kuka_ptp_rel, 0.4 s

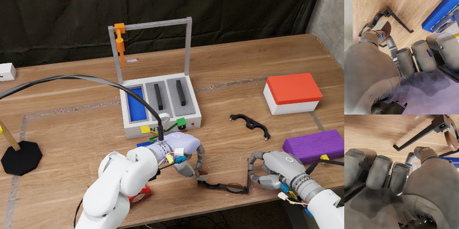R joints -93 -12 11 -121 -53 10 15, 408 -219 49, 29 39 -87, -91 40 -13, 3, tips -55 -155 224, -54 -164 225, -30 -142 132, -9 -144 128, 10 -152 121. L joints 50 28 29 -119 46 -1 -46, 412 -62 108, -21 -23 -95, 90 -43 -10, 3, tips -49 166 210, -49 178 212, -25 158 120, -4 160 116, 15 165 107. Camera 37 98 885, 59 -13 -79, -22 -98 0

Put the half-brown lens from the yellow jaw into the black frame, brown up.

R: PTP_REL {A1 -0.01, A2 -0.06, A3 0.12, A4 0.01, A5 0.13, A6 0.07, A7 0.04}
R: GRIP(2.6)
L: PTP_REL {A1 -0.96, A2 -5.05, A3 19.44, A4 -1.60, A5 37.29, A6 11.10, A7 -2.40}
L: GRIP(0.0)
